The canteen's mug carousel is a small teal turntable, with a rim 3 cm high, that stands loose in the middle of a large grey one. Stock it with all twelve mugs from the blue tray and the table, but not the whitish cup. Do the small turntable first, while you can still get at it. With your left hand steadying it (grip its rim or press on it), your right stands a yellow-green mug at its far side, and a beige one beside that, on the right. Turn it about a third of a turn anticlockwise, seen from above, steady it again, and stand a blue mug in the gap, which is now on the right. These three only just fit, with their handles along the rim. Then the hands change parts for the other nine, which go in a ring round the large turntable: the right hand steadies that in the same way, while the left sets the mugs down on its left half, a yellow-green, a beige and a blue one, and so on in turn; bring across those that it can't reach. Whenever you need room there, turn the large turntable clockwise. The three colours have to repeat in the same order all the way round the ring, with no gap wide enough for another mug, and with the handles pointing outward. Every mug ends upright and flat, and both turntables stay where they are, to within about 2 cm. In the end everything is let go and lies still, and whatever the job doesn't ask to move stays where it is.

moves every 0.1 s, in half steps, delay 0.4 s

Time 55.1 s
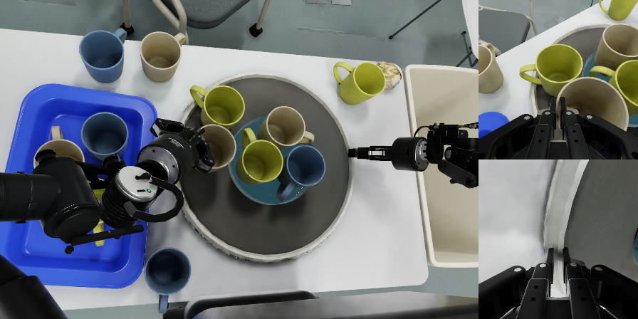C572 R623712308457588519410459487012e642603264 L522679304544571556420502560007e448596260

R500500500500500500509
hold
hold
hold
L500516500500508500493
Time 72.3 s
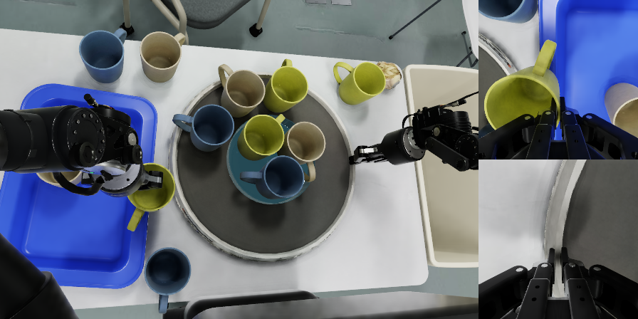C572 R623712303475597498403475494010e639601266 L494683277507600498599493491006e460567265

L569502522502548500494
L539504510500534500494
L524502503500524500494
L510502501500512500494e498514502
L506502500e494512502
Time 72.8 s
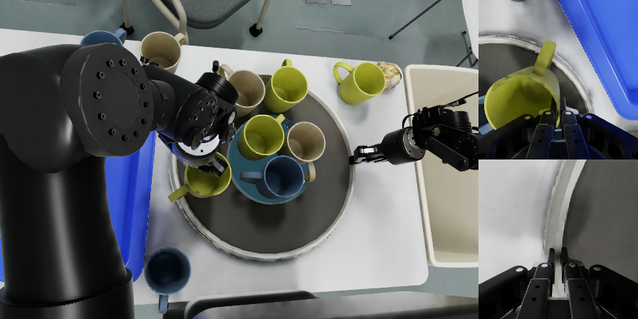C572 R623712303475597498403475494010e639601266 L519682289505600497581494442006e483571274

L498504500
hold
hold
hold
L500520502
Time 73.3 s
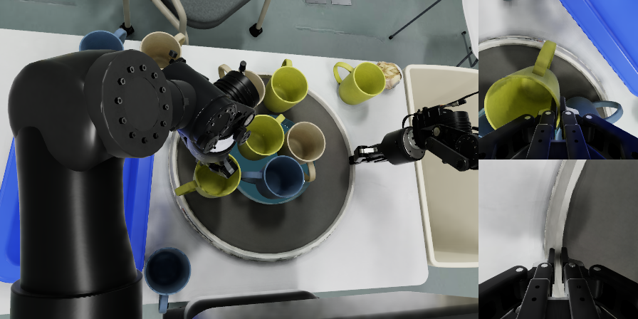C572 R623712303475597498403475494010e639601266 L524682290505600496572494431006e486574275

L502538504
L504546498
L504544496
L502534496
L502526494e496534502
L504514496500500502520e490526501
L500506496498500502520
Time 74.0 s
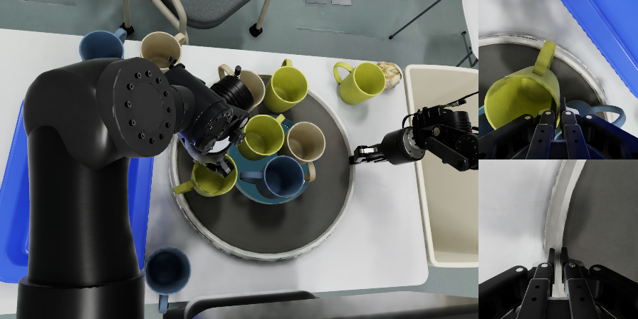C572 R623712303475597498403475494010e639601266 L524689291504600497572495431006e487579275

L500502498498500500516
hold
hold
hold
hold
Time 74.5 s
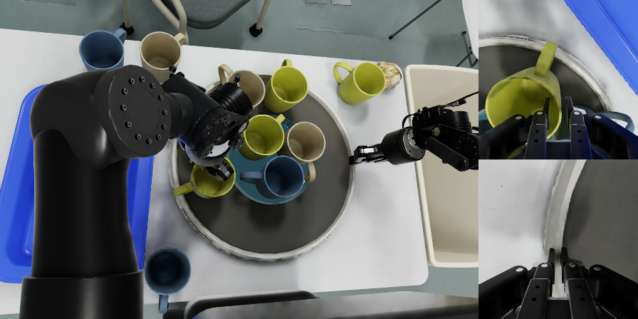C572 R623712303475597498403475494010e639601266 L524693291503600496572495431023e487585276

L500476500
L500454500
L474442506502488500500
L447442507500476498500
L403462508500468498500
L371482506500466500500
L356496501500466502500
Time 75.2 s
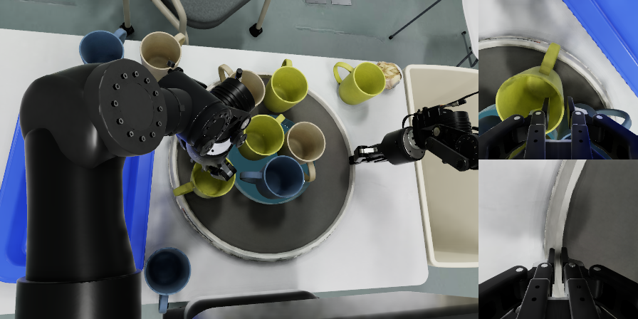C572 R623712303475597498403475494010e639601266 L523688290504600495573494432025e484581275

L360500500500468500500
L360504496500468500500
L358506491500468502500
L360508490500468502500
L360510492502468500500
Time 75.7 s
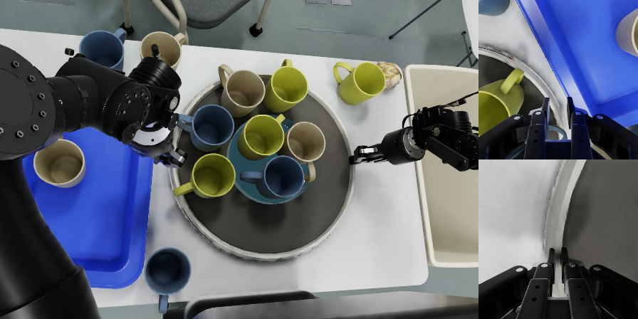C572 R623712303475597498403475494010e639601266 L497682291505600496588493453025e464573269

L372512490502468500500
L386514489500466502500
L422516491500472500500
L450518493500476500500
L478512495500486500500
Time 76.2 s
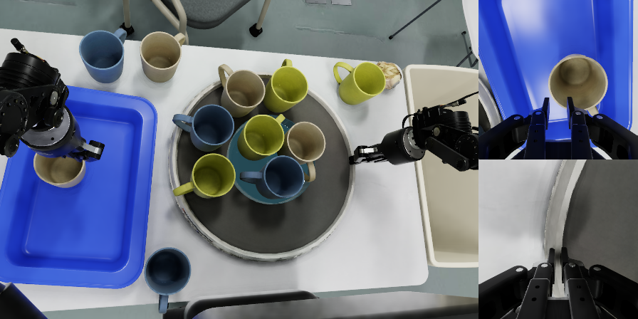C572 R623712303475597498403475494010e639601266 L462684289506600499597494478025e446573257

L490504495
hold
hold
hold
hold
